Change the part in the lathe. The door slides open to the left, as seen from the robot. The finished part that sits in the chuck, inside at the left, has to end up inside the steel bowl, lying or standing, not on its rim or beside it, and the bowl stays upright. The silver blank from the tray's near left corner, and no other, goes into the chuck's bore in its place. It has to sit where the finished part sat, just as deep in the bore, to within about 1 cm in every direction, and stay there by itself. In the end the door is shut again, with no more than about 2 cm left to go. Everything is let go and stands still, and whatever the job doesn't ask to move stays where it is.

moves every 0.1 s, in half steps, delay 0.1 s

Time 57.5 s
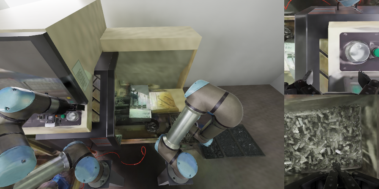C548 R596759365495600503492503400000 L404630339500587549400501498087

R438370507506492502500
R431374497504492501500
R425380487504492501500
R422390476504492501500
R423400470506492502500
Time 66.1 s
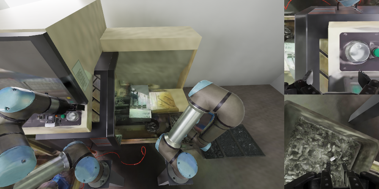C548 R599769358499600503407500462023 L404630339500587549400501498087

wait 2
R500502500500504500500
R500508500500512500500
R498514499500524500500
R498522499499534502500
R498526499500544500500
R498532499500550500500
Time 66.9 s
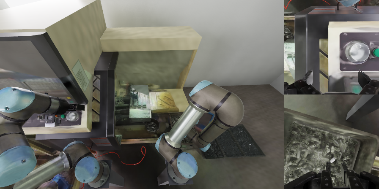C548 R599772358499600503403500477023 L404630339500587549400501498087

R496534499500556500500
R492536498499558502500
R494536498500560500500
R495536497500558500500
R493534496500554500500
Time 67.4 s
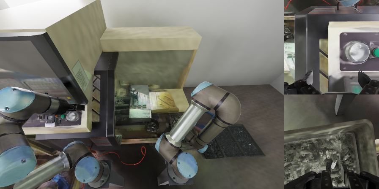C548 R598781357501600503403500526023 L404630339500587549400501498087

R493530496500548500500
R493524496501542498500
R497518497501532498500
R496512499500520500500
R498506499500508500500
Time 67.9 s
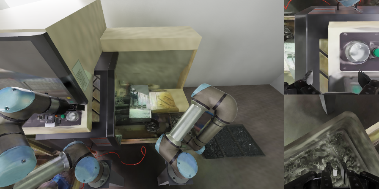C548 R597786357502600503415500552023 L404630339500587549400501498087

hold
hold
hold
hold
R500504500500500500493
R500508500500502500493
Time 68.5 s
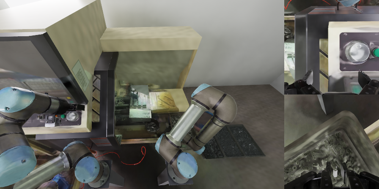C548 R597786357502600503416500554022 L404630339500587549400501498087

R500510500500502500493
R501510502
R501508502
R501508502
R502506501
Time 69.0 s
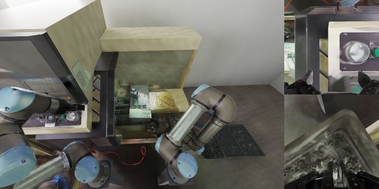C548 R597788357502600503416500555016 L404630339500587549400501498087

R502508501
R501506502
R501506502
R501504502
R502506501
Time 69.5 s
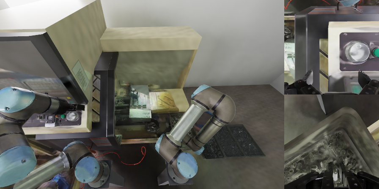C548 R597790357502600503416500555016 L404630339500587549400501498087

R502504501
R502504501
R502504501
R502506501
R502504501
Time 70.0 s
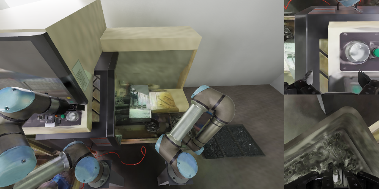C548 R597791357502600503416500555016 L404630339500587549400501498087

R502504501
hold
R502504501
hold
hold
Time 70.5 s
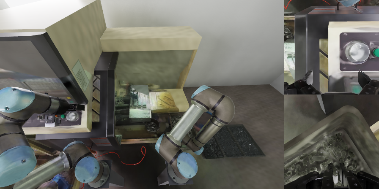C548 R597791357502600503416500555016 L404630339500587549400501498087

R500500500
R500500500
hold
R499492498
hold
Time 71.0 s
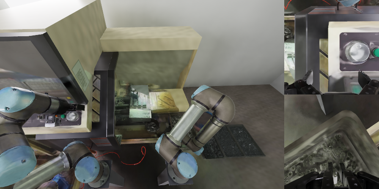C548 R596790356502600503416500555016 L404630339500587549400501498087

hold
R503500503
R505500503
R505500505
R505500505
R507500506
R505500503
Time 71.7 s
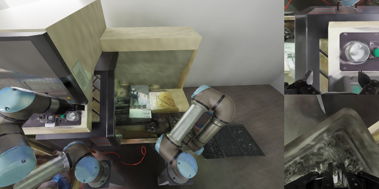C548 R597791357502600503416500555016 L404630339500587549400501498087

R503500503
R501502502
hold
hold
hold
R502502501
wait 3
R500500500500502500485
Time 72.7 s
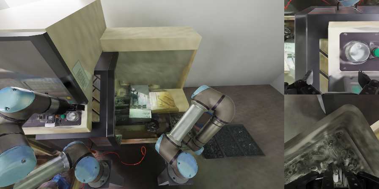C548 R597791357502600503416500555016 L404630339500587549400501498087

R500500500499502502485
R500500500499502502485
R500500500500500500493
R500500500500500500493
R500500500500500500493
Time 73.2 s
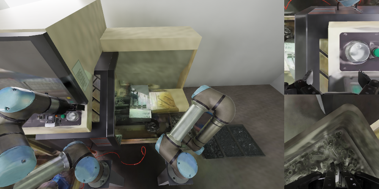C548 R597791357502600503417500556008 L404630339500587549400501498087

hold
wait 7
R498498499
R498494499
R498488499
R500484500
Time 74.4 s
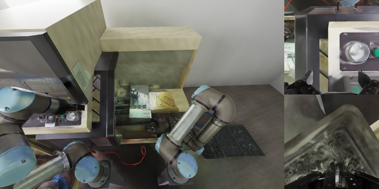C548 R597790357502600503417500556008 L404630339500587549400501498087

R499478502
R499476502
R499482502
R500492500
hold
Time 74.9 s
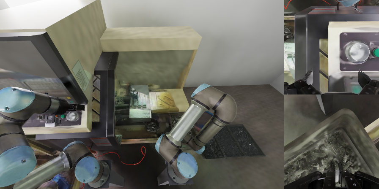C548 R597787357502600503417500556008 L404630339500587549400501498087

hold
R500496500500498500493
R499492504500494500493
R500484508500486500493
R498474514500478500493
R499464518502470501493
R499456520502464501493
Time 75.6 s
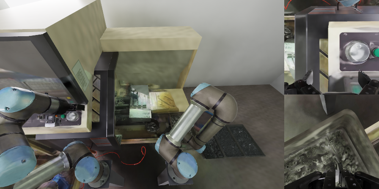C548 R597784358501600503412500547008 L404630339500587549400501498087

R496450522502458501493
R494442523500452500493
R490434524502448501493
R488426524502444501493
R482422522504440499493
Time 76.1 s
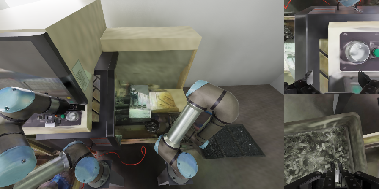C548 R595770364499600504400499509008 L404630339500587549400501498087

R478418519504436499493
R473416516504434499493
R468412510502432501493
R463410507504432499493
R460410502504430499493
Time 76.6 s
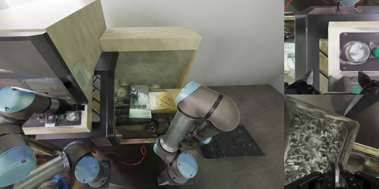C548 R589750367497600505409499458008 L404630339500587549400501498087

R456414495504432499493
R453416490504432499493
R452418486506434500493
R451422483507434498493
R448428476505436497493
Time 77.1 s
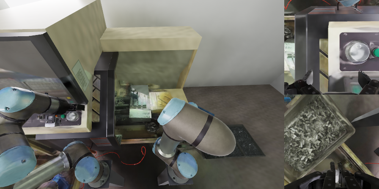C548 R579732364494600507443502418008 L404630339500587549400501498087

R449434474505440497493
R449440472504444499493
R453446473506450500493
R457454474506454500493
R463462474504460499493
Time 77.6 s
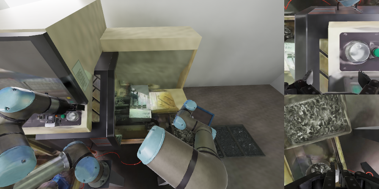C548 R568719358492599508482507402008 L404630339500587549400501498087

R467470477502464499493
R472476480502472499493
R481480487504480499493
R488488491502488501493
R493496494
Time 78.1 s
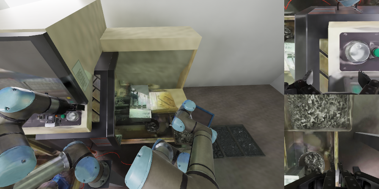C548 R562713354491599509503509400008 L404630339500587549400501498087

hold
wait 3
R502496507
R504484524501500498493
R505468551
R506454580502500494493
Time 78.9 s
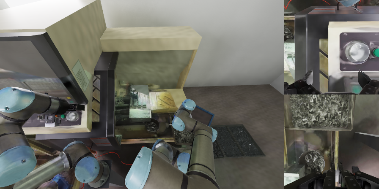C548 R562711357492599508504509400008 L404630339500587549400501498087

R502446610502500492493
R491442640503500490493
R471444668504500493493
R446450693506500493493
R417462710508500494493
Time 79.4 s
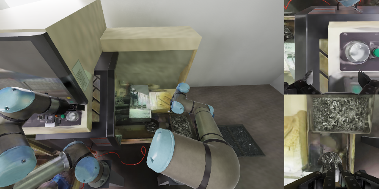C548 R560699385497599511504511401008 L404630339500587549400501498087

R383478722510500492493
R344498720510500494493
R305518712512500495493
R272536693513500499493
R246556666515500500493
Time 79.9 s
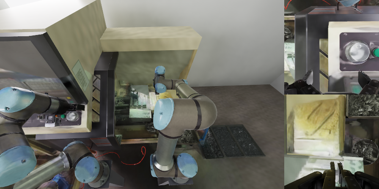C548 R527697434501598519505519402008 L404630339500587549400501498087

R230570635514500504493
R222580600514500504492
R229586564513500505493
R249588534511500505493
R278584511509500506492
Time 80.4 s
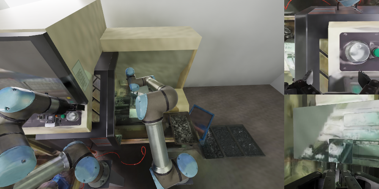C548 R461714460499595530504530405008 L404630339500587549400501498087

R317572498507500506492
R362556489505500505493
R416536491
R464520495
R492508500
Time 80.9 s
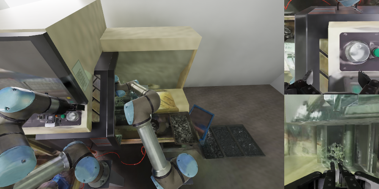C548 R433725459495594533503534406008 L404630339500587549400501498087

R500504500
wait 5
R498502499
R496502499
R496502499
R496502499
R498500501
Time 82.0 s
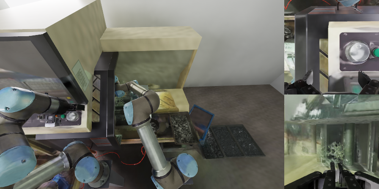C548 R432726459495594533503533406008 L404630339500587549400501498087

R496500501
hold
hold
hold
R498500499
hold
hold
hold
R498500499
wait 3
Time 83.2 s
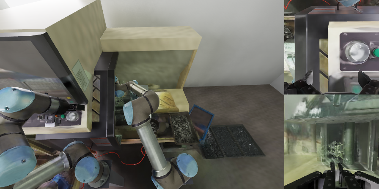C548 R431726459495594533503533406008 L404630339500587549400501498087

R498500499
hold
R498500499
R498500499
R496500501
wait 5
R498500499
R496500499
R494500498
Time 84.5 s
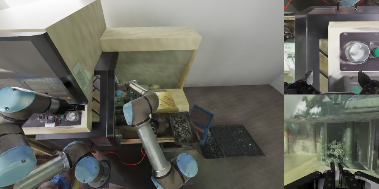C548 R430726459495594533503533406008 L404630339500587549400501498087

R494500500
R494500500
R494500500
R496500499
R496500499
